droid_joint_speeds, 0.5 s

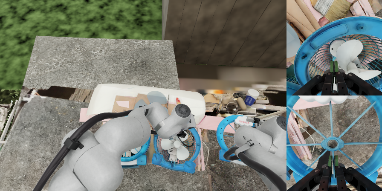R joints -24 -17 -6 -153 -3 136 -16, 347 -484 224, -1 0 -100, -18 -98 0, 5. L joints -16 22 -28 -120 16 141 -17, 427 -128 148, 3 -3 -100, -58 -82 1, 0. Camera 76 32 1209, 49 3 -87, 6 -100 0

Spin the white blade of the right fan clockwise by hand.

[0.00, 0.00, 0.00, 0.00, 0.00, 0.00, 0.00, 1.00, -0.19, 0.11, 0.01, 0.17, 0.02, -0.08, -0.15, 1.00]
